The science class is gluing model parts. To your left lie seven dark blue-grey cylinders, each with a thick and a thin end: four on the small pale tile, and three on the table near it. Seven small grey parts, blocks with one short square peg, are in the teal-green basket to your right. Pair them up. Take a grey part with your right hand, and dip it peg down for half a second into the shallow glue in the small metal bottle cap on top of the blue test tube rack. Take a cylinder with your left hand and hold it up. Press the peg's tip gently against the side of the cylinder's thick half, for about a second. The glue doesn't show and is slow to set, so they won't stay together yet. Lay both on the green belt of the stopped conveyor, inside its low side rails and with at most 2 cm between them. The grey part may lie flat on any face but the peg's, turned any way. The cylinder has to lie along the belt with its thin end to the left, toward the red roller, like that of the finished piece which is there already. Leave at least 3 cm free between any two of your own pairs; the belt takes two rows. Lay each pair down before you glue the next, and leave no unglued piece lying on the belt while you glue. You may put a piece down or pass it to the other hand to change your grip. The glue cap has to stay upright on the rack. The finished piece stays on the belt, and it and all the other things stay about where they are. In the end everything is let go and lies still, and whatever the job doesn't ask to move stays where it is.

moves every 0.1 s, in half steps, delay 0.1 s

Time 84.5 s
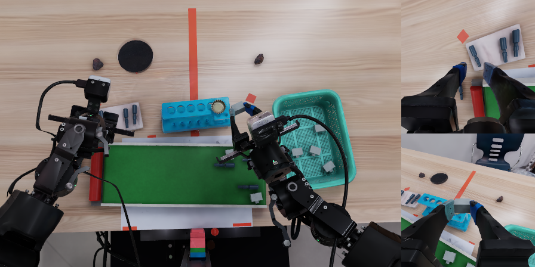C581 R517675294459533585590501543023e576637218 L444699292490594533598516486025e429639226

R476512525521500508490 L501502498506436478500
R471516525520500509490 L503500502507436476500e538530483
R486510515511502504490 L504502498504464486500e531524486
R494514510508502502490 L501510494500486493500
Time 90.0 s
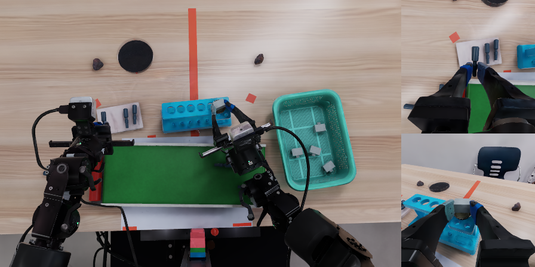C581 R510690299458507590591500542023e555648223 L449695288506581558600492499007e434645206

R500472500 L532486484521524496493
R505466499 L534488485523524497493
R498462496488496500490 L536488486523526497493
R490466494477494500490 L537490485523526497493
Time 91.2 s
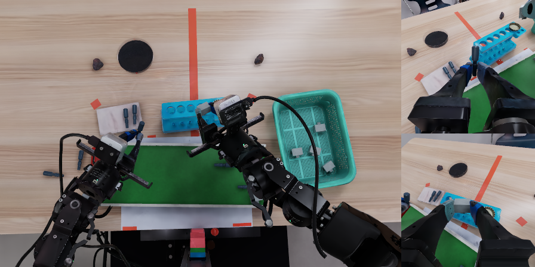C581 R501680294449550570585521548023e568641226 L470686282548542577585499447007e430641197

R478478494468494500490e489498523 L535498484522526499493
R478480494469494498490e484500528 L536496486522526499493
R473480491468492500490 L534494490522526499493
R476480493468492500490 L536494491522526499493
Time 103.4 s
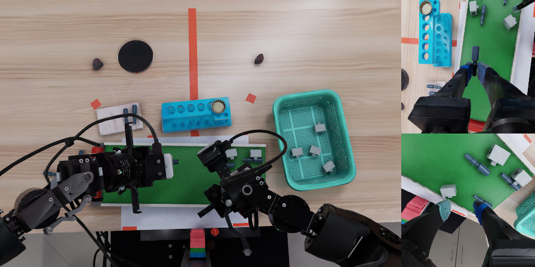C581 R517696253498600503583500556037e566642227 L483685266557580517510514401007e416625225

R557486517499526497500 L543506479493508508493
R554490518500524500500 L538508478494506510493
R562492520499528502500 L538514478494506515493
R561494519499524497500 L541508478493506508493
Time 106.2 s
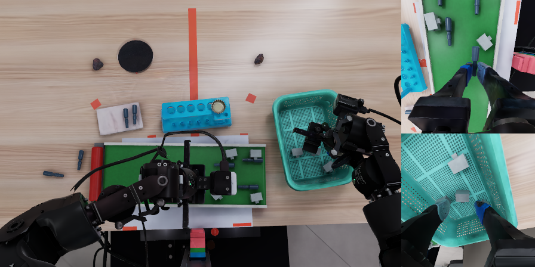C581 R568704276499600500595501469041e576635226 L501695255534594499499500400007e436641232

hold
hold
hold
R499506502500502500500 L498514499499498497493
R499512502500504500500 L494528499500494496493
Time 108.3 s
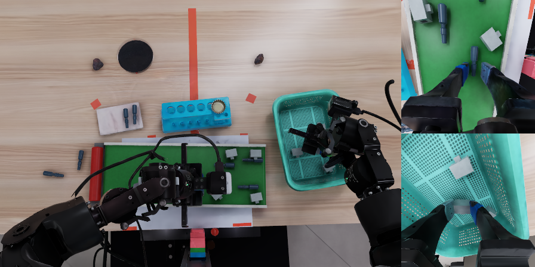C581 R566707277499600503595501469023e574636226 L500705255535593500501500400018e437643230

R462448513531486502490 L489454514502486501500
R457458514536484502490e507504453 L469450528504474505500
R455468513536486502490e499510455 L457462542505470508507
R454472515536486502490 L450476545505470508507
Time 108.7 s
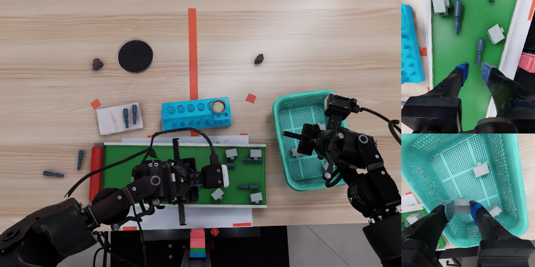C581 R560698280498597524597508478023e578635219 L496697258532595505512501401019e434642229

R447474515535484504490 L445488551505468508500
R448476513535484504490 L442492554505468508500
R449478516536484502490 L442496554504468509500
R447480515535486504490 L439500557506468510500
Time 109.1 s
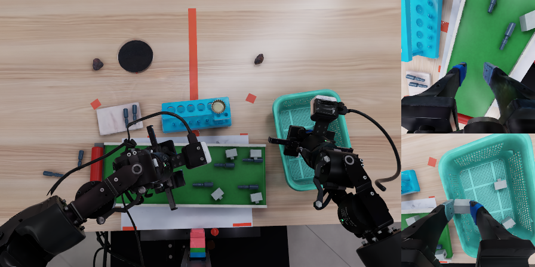C581 R551693285493587548599513491023e577636212 L486695267525596513532504405025e431640228

R447482515535486504490e477518472 L439502557506468510500
R446484512533484503490e474520473 L438504554506468510500
R446486512533486503490 L440506555504466509500
R449484516536486502490 L438508554504466509500
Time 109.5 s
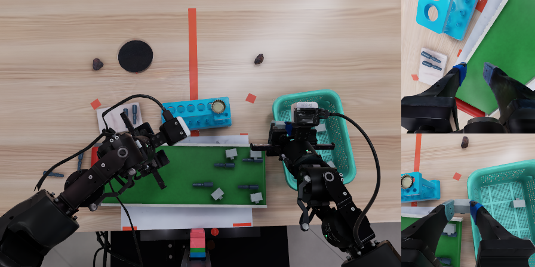C581 R541689289486572568599515505023e573640208 L475697277515597519551509415025e430639229

R445488514535484504490 L440508555506466510500
R449494512531484502490 L444510553506468510500
R451494513531486502490 L445514554505468508500
R450494514533486503490 L444518553505468508500
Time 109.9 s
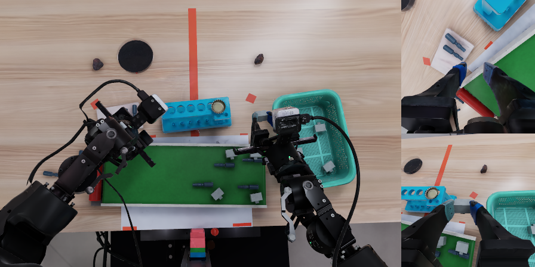C581 R530685293476552582597513519023e569643206 L463700286503597523568515428025e431639231

R449492516534486501490 L465510535504434493500
R449494519534486501490 L488500516503402479500
R471498511521492501490 L502498501501436482500
R476502509516494500490 L501504494500446484500e523522481
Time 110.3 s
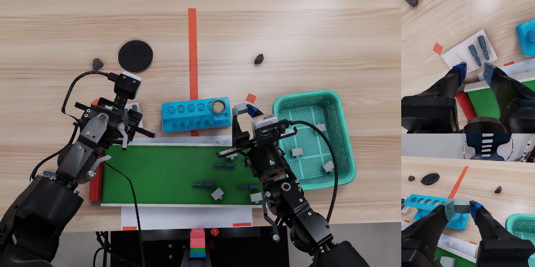C581 R520683296467531589595509531023e563646208 L457701293497596527594512467025e435641232

R472496512521492501490 L501500498501434482500e527524481
R465498512520490502490 L504500498502434480500
R483500509512494500490 L503500499502460489500
R489502507510496499490 L501506498500486496500
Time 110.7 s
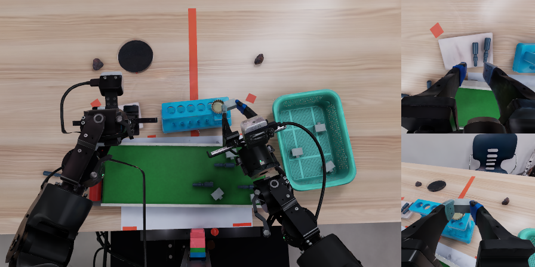C581 R515682298462519591593505537023e560648211 L457701292496597526600502507025e439644229

R487502506512496500490 L503506502
R483504506509496501490 L499510502
R485504505509496501490 L500510500
R487500506510496499490 L500508500
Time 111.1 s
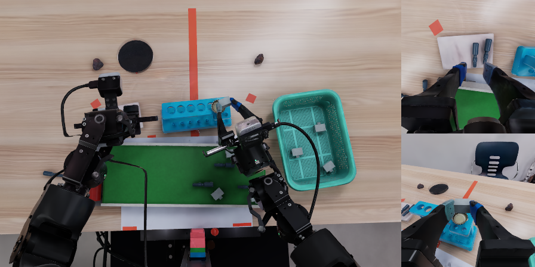C581 R512683299460512591592502540023e557649213 L457703292496596526599501510025e440645229

R487504506510496499490 L500508500
R488502505509496501490 L500506500e512508495
R494502503 Le512506495
hold
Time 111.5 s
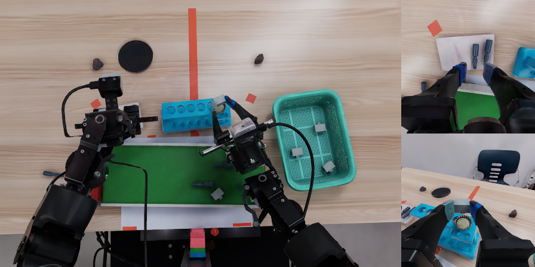C581 R510683300458506590591500543023e555649215 L457704293497596526599500510025e442645229

hold
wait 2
L501510498
L502518497500498500500
L504522498
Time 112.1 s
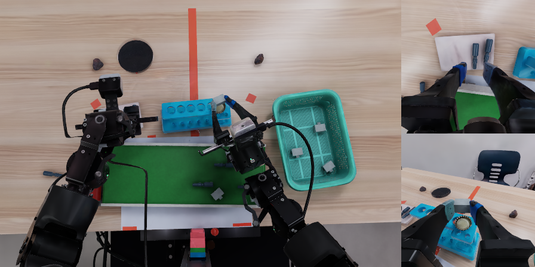C581 R510683300457506590590500543023e555649215 L457705292497597526599500511025e442646228

L503522499
L500518500
L500516500
L501512503501498498490
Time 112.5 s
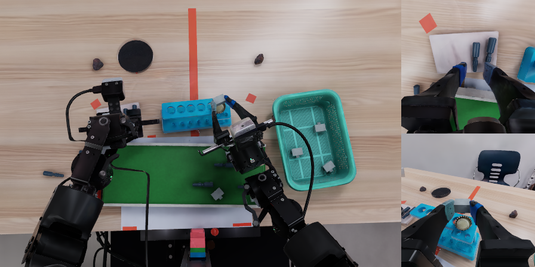C581 R510683300457506590590500543023e555649215 L457709292497597526599500512025e444646229

L502510504501500498490
L502504504500500500479
L502504501500500500484
L500502500500500500494
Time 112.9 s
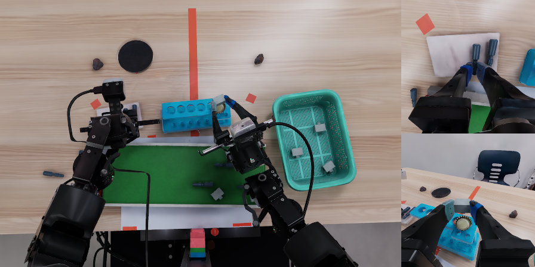C581 R510683300457506590590500543023e554649216 L458711292497596526599500512006e445646229

L500502500500500500494
R500516500 L498486499500500500494
R499532497 L498468499
R499534497 L501454498508506498494
R501526498 L503452499515512497494
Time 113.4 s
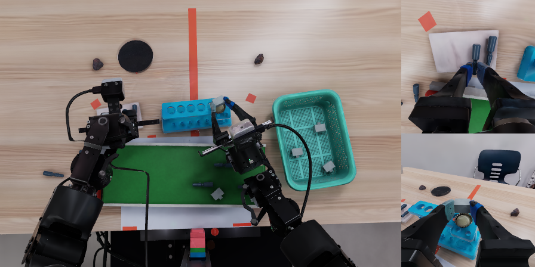C581 R509686300457506590590500543023e553650217 L458707292498597526599499511006e443646228

R502516501 L501460494515514497494
R502510501 L504474498511510497494
R501506498 L504478498511510497494
R501502498 L503478495514512496494
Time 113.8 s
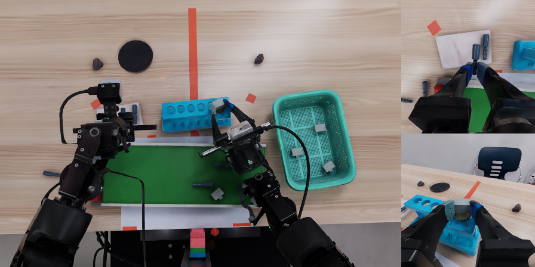C581 R510689300457506590590500543023e551650218 L458701290501594533600498504006e439646223

R501504498 L501480494514512496494
R501504498 L503482495514510496494
R499504497 L504484498511508497494
L502484497514514496494
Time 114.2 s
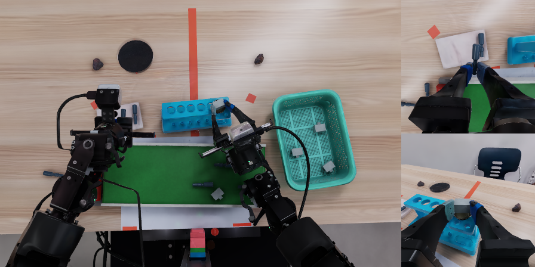C581 R510690299457506590590500543023e551650218 L458698289505591541600496496006e435646218

L502482497522520494494
L499486495518516497494e488498465
L500492496508508498494e499500481
L505492503
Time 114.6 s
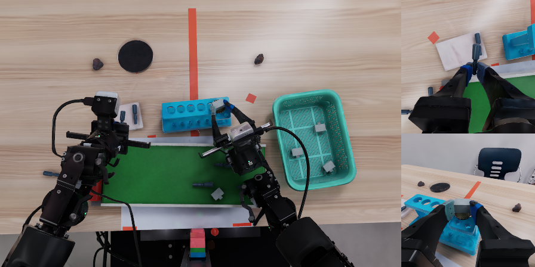C581 R510690299457505590590500543023e550650218 L458696288512587548599494486006e433645213

L505494503
L505494503
L503494502
L502496504
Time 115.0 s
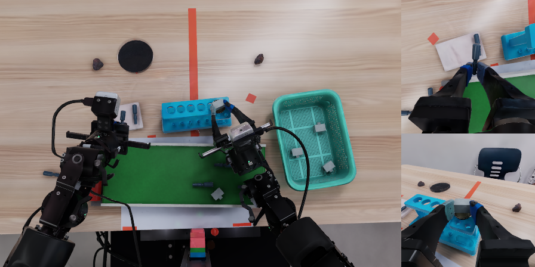C581 R510690299457505590590500543023e550650218 L458696288513586549599494485006e433645213

hold
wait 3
R502492501 L509492496510508499494
R502486501 L518486492518518497494
R503472499 L522488483521522496494
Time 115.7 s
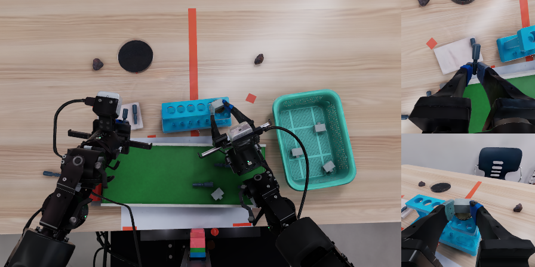C581 R509689299457506590590500543023e551650218 L460694288516583553598493480006e433645211

R507466500 L522488483521522496494
R499462497487498499490 L525490482521522496494
R494464499475496499490 L524490484521522496494
R489464496472494500490 L525492482521522496494
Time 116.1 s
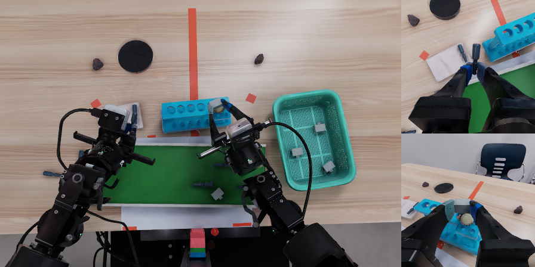C581 R508684298455514588589503545023e555649215 L465691286528572563593494465006e430643206

R485470494470494499490 L527494481521522496494
R483476493467494497490 L528496480519522495494
R481478493466494499490 L528496480519524495494
R481476493468494500490 L526498480520522498494
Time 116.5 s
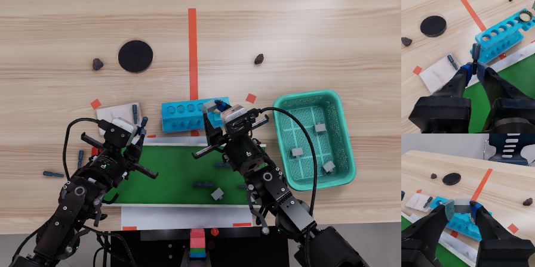C581 R504681296451536580587512547023e560647214 L471688284541559569587498450006e428641202

R483474497469494498490 L524500479518522497494
R481476496469492498490 L525500477518522497494
R480476498469492498490 L523500481520522498494
R480478495468494500490 L526500480518522497494
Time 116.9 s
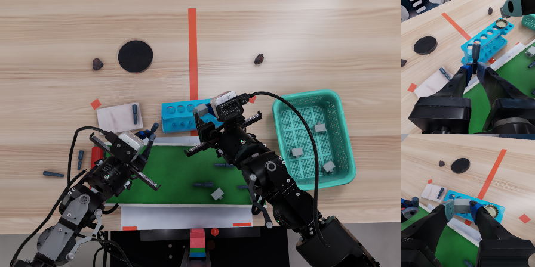C581 R500679293448556565585523548023e560647218 L476685281554546571578505438006e427640201

R478478494468494500490 L525500482518522497494
R476480493468494500490 L524498484520522498494
R478480494468494500490e472500539 L524496486520522498494
R477484491468492500490 L525494489521522496494
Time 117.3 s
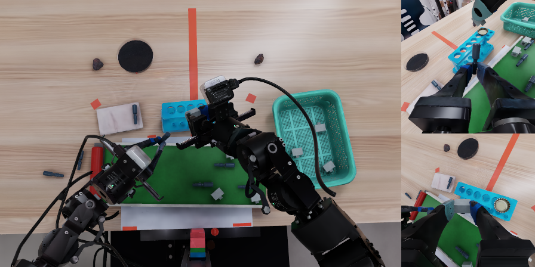C581 R496677291447571546583533545023e557647226 L482684278566534567568512428006e427640202

R479486492466494499490 L525496489521520496494
R489490498480498498490 L513500494512512500494
R490492497484498500490 L515500495510510499494
R490496489479496499490 L515496497513512498494
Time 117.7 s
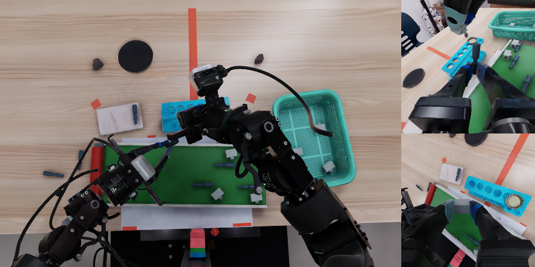C581 R492675289446579530582540542023e553646233 L486683276574524563559520422006e428641204

R488492493479496499490 L516498496511512497494
R492492498488498500490 L508498498507508500494
R495498492487498499490 L509498501507510500494
R496500486482498499490 L511496502511512497494
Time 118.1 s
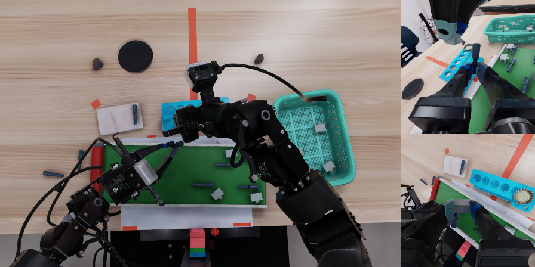C581 R491674287446582518581544539023e551645236 L488681275579518559554525420006e428642206

R495498488479496499490e505484526 L513496505513512498494
R496496491484498500490e510482527 L510498503510510499494
R503498499492500498490 L505500503504506500494
R508502502
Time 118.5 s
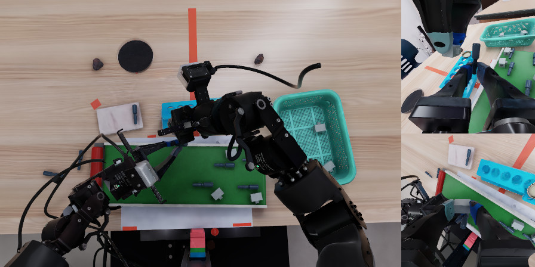C581 R488674284445583507580549535023e550643240 L490680276583512554549530418006e429643209

R504500500 L501504498
R504500500
R503500502
R503500502
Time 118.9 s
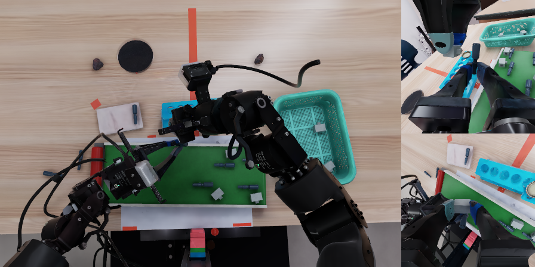C581 R489674284446584507580549534023e551642240 L490680276583512554548530418006e429643209

hold
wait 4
R502500492
R505502484
R505502484
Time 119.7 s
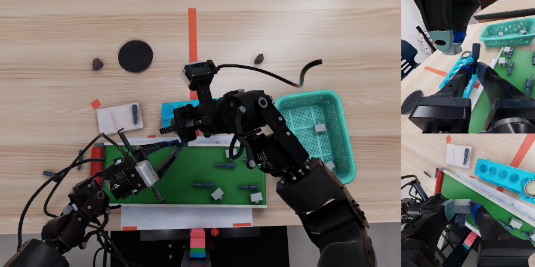C581 R490674284446584507580549534023e552642240 L490680276584513553548530418006e429643209

R503504483e520496498
R502504485e521494501
R503504490
R501498494
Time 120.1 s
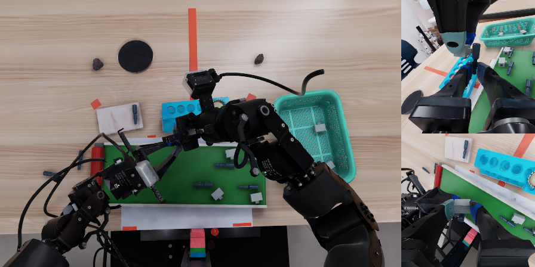C581 R491675281446584506580549534023e555642239 L490680276584513553548530418006e429643209

R501500491
R500502488
R499504490
R499502495e508496502
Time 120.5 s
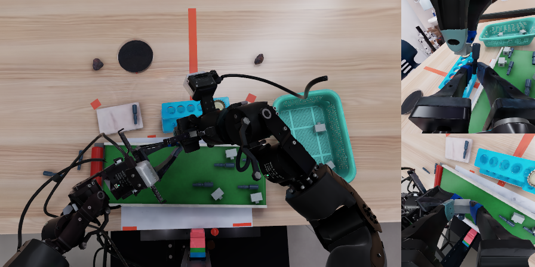C581 R491675280446584507580549534023e556642239 L491680275584513553548530418006e429643209

R499502495e507496504
R500502496
hold
hold
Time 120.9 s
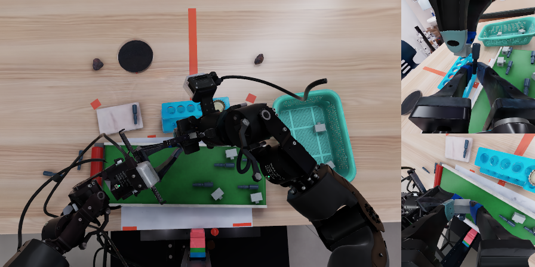C581 R491675280446584507580549534023e556641239 L491681275584513553547530417006e429642209

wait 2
R498498508 L483502490497500505494
R495496516 L467506478494502510494
R498512515499498486490 L449506479493502517494
R498524511501498475490 L447504483491504516494
R503536495499498469490 L446500489492506514494
